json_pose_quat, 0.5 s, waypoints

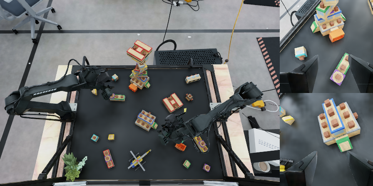R -98 -98 96, 22 68 -70, 66 -64 -40, 45. L 149 189 157, 35 -60 -72, -87 -50 0, 46. Camera -295 17 1010, 41 0 -91, 0 -100 0
{"right": {"position": [-0.098, -0.098, 0.096], "rotation": [0.308, -0.874, -0.296, -0.233], "gripper": 0.045}, "left": {"position": [0.149, 0.189, 0.157], "rotation": [0.184, 0.803, -0.465, 0.324], "gripper": 0.046}}

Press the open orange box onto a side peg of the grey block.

{"right": {"position": [-0.131, -0.134, 0.079], "rotation": [0.276, -0.954, -0.110, -0.039], "gripper": 0.046}, "left": {"position": [0.153, 0.182, 0.176], "rotation": [0.196, 0.796, -0.460, 0.341], "gripper": 0.045}}
